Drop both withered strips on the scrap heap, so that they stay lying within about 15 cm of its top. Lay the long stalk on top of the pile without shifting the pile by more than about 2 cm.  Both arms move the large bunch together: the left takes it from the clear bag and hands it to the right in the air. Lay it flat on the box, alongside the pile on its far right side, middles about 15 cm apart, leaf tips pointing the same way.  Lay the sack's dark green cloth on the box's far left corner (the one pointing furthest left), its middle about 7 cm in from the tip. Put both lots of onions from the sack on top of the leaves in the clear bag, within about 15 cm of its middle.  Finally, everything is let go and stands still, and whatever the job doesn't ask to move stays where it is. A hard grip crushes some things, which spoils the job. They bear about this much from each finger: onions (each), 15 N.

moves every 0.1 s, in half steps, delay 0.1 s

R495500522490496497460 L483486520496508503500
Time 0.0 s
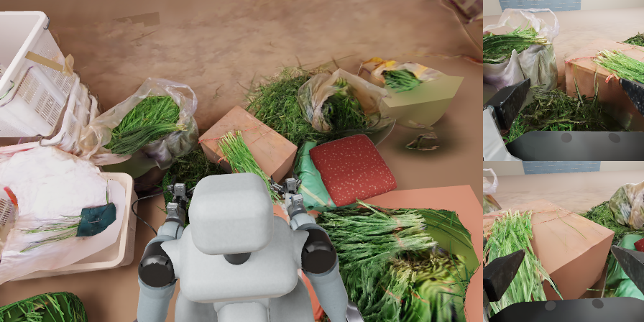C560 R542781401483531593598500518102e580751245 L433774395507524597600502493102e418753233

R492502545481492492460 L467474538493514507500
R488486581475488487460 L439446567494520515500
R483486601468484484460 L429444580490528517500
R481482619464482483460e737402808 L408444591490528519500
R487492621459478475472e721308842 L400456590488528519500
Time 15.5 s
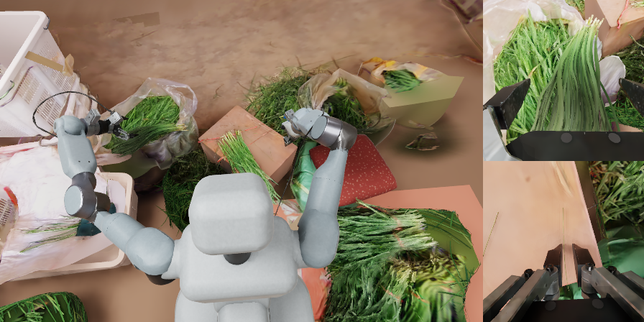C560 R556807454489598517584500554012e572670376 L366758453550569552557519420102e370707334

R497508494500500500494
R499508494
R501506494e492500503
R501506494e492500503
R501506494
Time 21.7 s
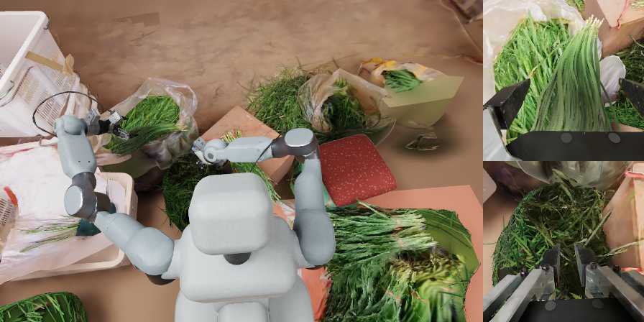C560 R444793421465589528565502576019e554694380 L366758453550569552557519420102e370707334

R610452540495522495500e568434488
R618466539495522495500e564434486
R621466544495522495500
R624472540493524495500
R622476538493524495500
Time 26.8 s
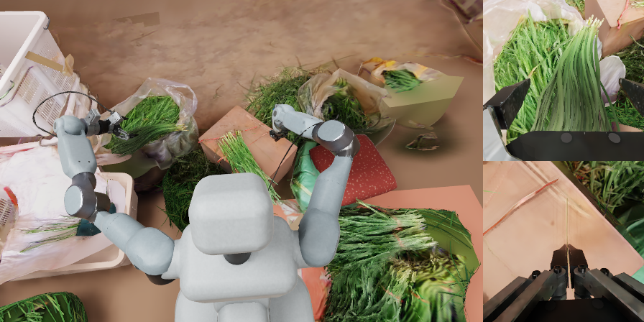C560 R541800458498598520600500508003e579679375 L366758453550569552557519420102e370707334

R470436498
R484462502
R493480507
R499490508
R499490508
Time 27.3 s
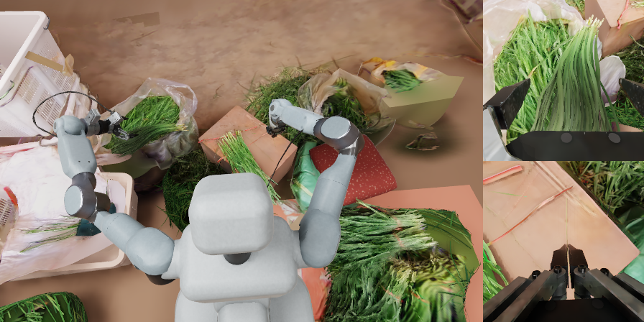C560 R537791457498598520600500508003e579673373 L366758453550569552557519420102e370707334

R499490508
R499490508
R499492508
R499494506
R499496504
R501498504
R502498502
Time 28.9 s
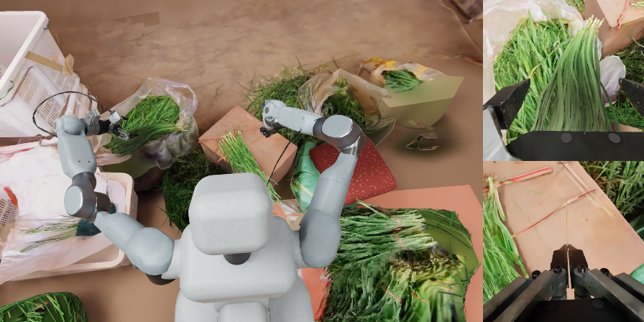C560 R522785452493597525598502520003e578668373 L366758453550569552557519420102e370707334

R377472438507468505500
R377476438507468505500
R375478440507470505500
R373492439507470505500
R372502443507470505500
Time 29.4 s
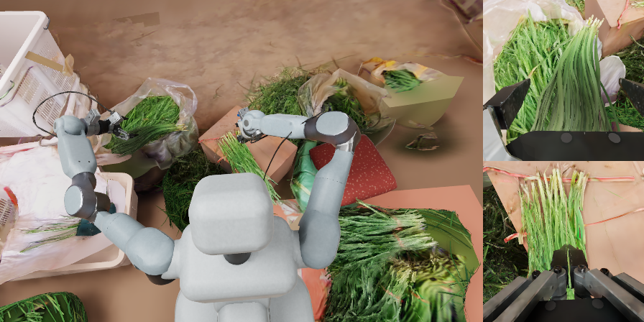C560 R494779440483594529590503543003e572664374 L366758453550569552557519420102e370707334

R374518446505470505500
R376530448505470505500
R377534450505470505500e441548523
R377534454507472505500e441556521
R379542456505474505500
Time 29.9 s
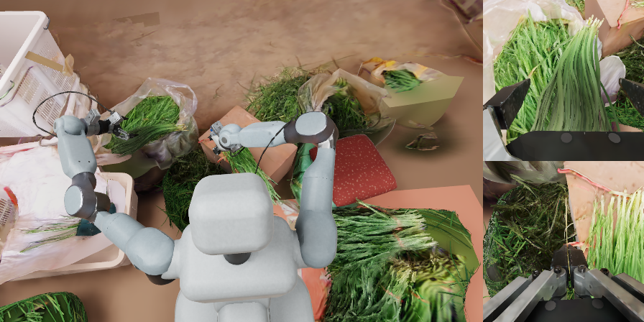C560 R462783429471591531575502566003e558670378 L366758453550569552557519420102e370707334

R381548455505474505500
R408570466505482505500
R431590471505488505500e461600507
R463610477504494502500e482618502
R475616477499500504500
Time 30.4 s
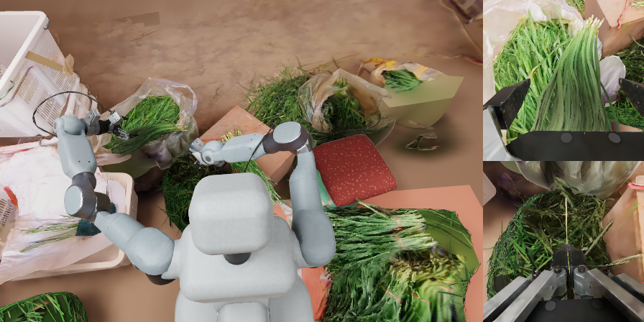C560 R437802420461587531562500579003e543690381 L366758453550569552557519420102e370707334

R482616484499500504500
R486618486501500504500e488614480
R493602489e499612476
R492588483498502504500
R493544495500502502517
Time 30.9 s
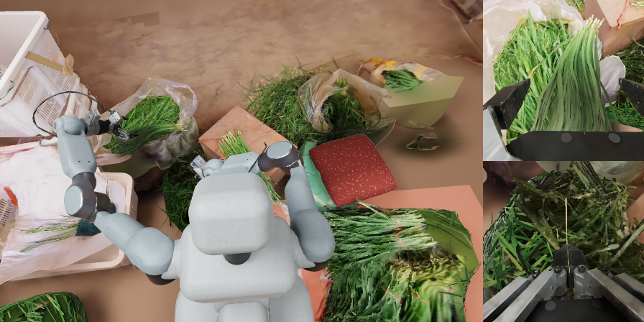C560 R432827418458584533562501579003e540712378 L366758453550569552557519420102e370707334

R501518494498502500517
R500502498500500500513
hold
R501502496
R501504496
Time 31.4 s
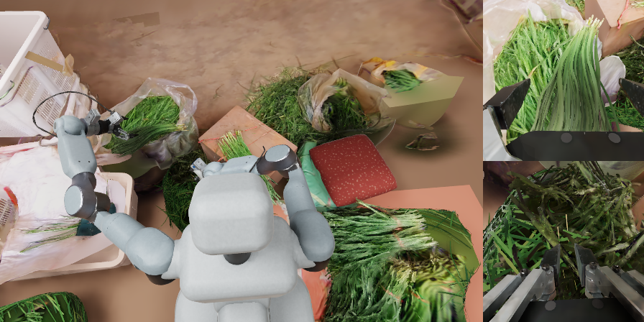C560 R432829418458585533562501578019e539716376 L366758453550569552557519420102e370707334

R501502496
R499502496
R499502496
hold
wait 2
R504472499500500500540 L516520514499496496500
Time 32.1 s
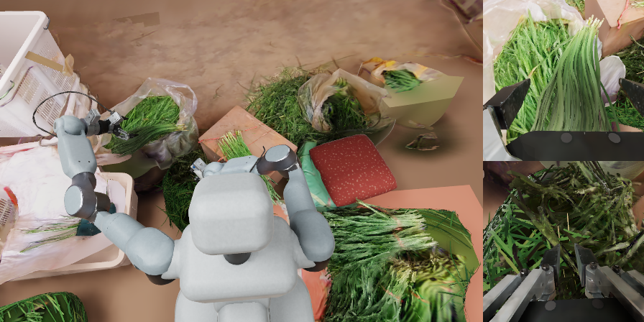C560 R432829417458585533562501578019e540715377 L366758453550569552557519420102e371707334

R508442499502502502540 L533540528497492494500
R511398505503504504540e559474510 L552562539495492491500
R514376502503506504540e569472509 L555566543497490490500
R510364497503506506529 L548568538497490490500
R511362495505504507516 L542566532495490491500
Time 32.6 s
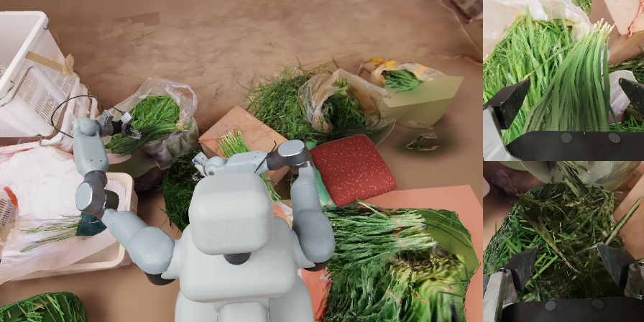C560 R437810418459584536566500576080e551709378 L375769462550567555564514425102e376712339

R526366501507506507500 L531552524497494496500
R540370505507508509500 L524542515
R559382510509512509500 L515540512
R573392513511516507500 L515544510
R583402513511516507500 L517544508
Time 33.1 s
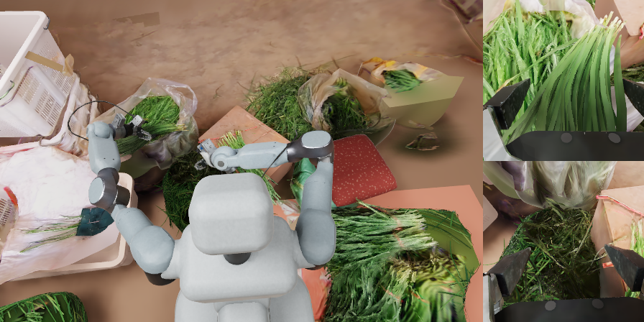C560 R449780420458579545573499569089e568697378 L382781467550566556567511427102e382716345

R585402513513516510500e593478467 L515540508
R591406516513518510500e592484461 L508526503498498500495
R587406513513518510500 L502510500498498500495
R589406515513518508500 L500502500500500500490
R589404515513518508500 L502502500500500500490
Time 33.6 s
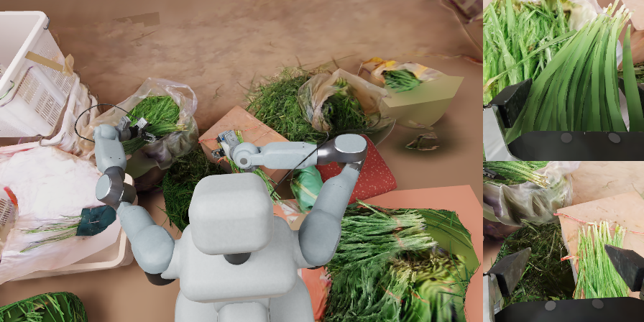C560 R473757425462570560584498555089e591690369 L384787468549567556568510427097e386717348

R589406515513520510500 L502502500500500500490
R589404517513520510500e570496442 L504500501500500500490
R589406517513518508500e566500440 L502500500500500500490
R589410515513518510500 L500500500500500498490
R571428511509514507500 L498500500500500498490
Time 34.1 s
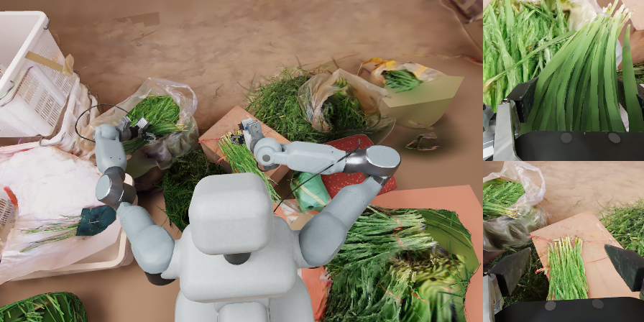C560 R497734429469560574592500539089e608687355 L384788468550567556568510427080e386718348

R555440511507512505500 L500500500500500500490
R527466507506506503500 L502500500500500500490
R508484503 L500500500500500500490
R498494500 L500500500500500500490
R500496500 L500500500500500500490
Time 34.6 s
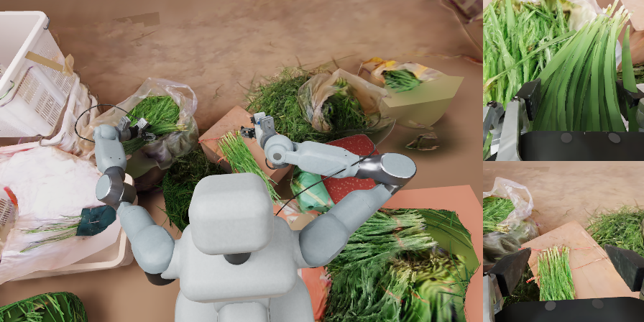C560 R506725431473556578595501532089e615685348 L384788468550566556568510427071e386717348

R500496502 L500500502500500500495
R500496502 L500500502500500500495
R502496502 L500500500500500500495
L500500500500500500505
hold
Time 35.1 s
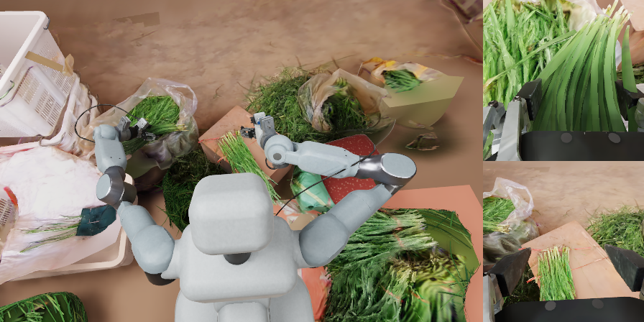C560 R506725431473556578595501532089e615685348 L384788468550566556568510427070e386718347

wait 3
L499488510500490500500
L497474520500480500500
L502476529502470500500
L505480541502462500500
L511488542502458500500
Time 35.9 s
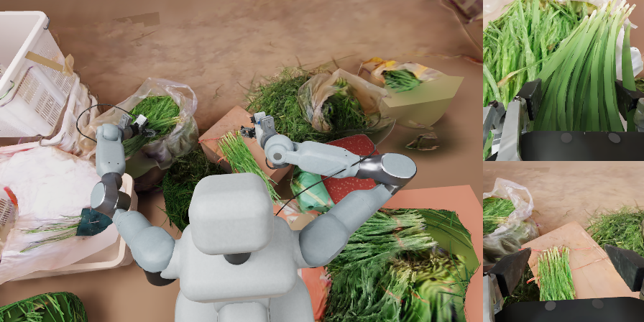C560 R506725431473556578595501532089e615685348 L381785474536567564582510443070e382722341

L510488546502456498500
L504488545502454498500
L504488547502452496500
L507488539504458497500
L502488533502464498500
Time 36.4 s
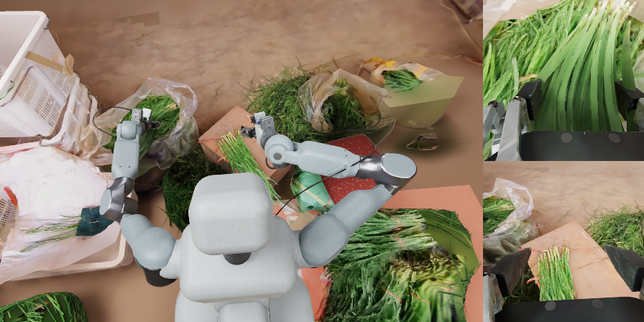C560 R506725431473556578595501532089e615685348 L378785486501567574599511488070e387731340

L499506522502476498500
L504520519502486496500
L499520506501492496532
L504508501501498496532
L502504498500500498523e492494499
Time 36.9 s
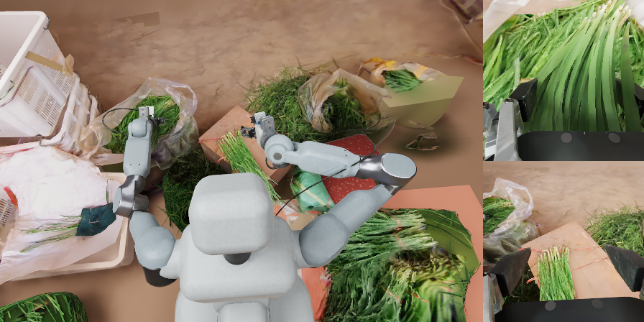C560 R506725431473556578595501532089e615685348 L378787489492566574599511502087e394735343

L498502498500500500506e492492499
L496500498
L496500498
hold
L503496508499510496500
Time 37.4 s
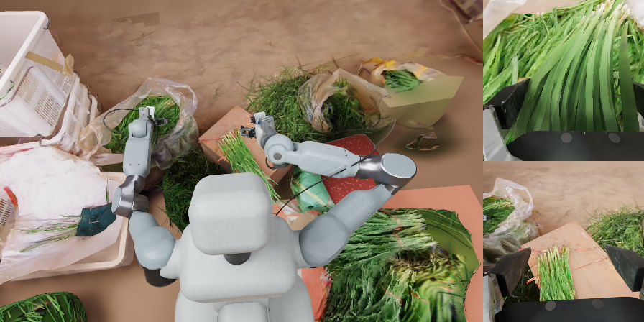C560 R506725431473556578595501532089e615685348 L378787489492566575599510502101e393733344

L506492519499522492500
L495498522499522492500
L488510519499520492500
L493514509499510496495
L490508501498500500495
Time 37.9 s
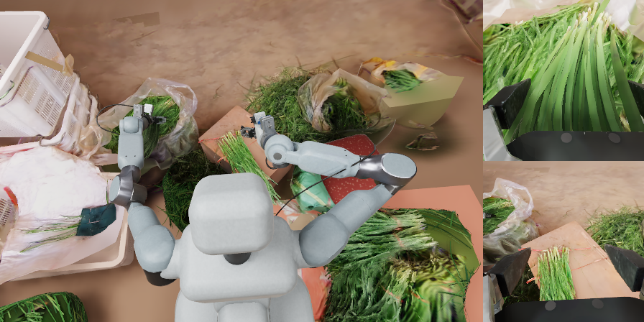C560 R506725431473556578595501532089e615685348 L380787493510566574599503484100e394725350

L498500502500500502490
L502496502500500500490
L503496504500500500490
L503496504500500500490
L504496502500500500490
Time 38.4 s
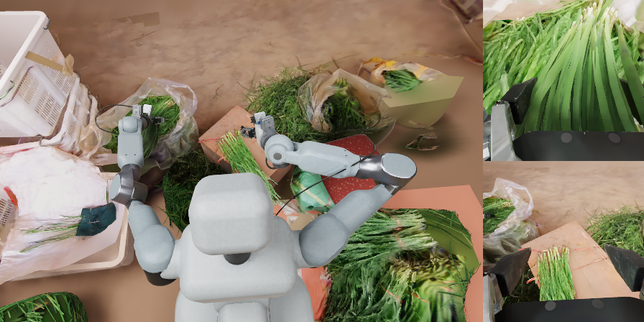C560 R506725431473556578595501532089e615685348 L379788493510567574599503484086e394724351

L500498500500500500490
L500500500500500500490
L498502500500500500490
L500502500500500500490
L502502498500500500490
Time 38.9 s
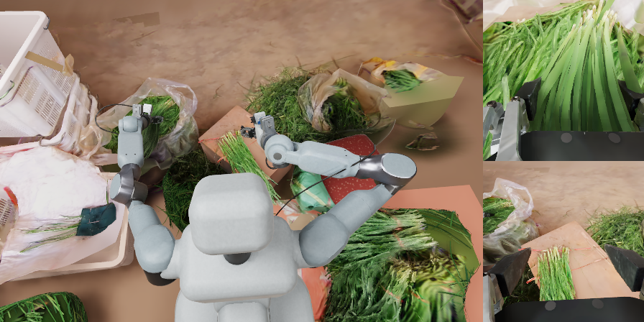C560 R506725431473556578595501532089e615685348 L379788494510567574599503484070e394723351

L502500498500500500490
L502500500500500500490
L502502500500500500495
L502502500500500500495
L502500500500500500495
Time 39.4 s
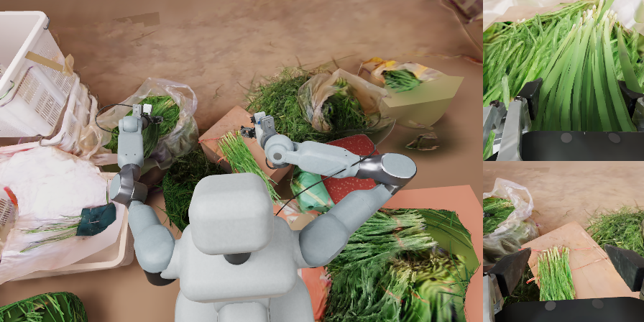C560 R506725431473556578595501532089e615685348 L379787494510567574599504484068e394724350

L502500500500500500505
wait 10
L500480498510500497500
L499462496519500496500
L495446491525500497500
L493438491527500497500
L494424485535500496500
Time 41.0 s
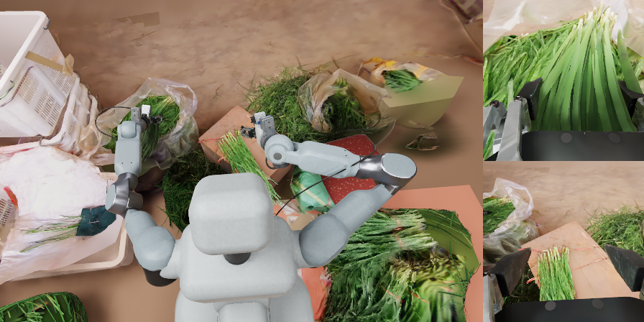C560 R506725431473556578595501532089e615685348 L380780492512555583599503484069e388731340

L490410481541500495500
L490406468543500495500
L487406460545500494500
L488410450545500494500
L485416446545498494500
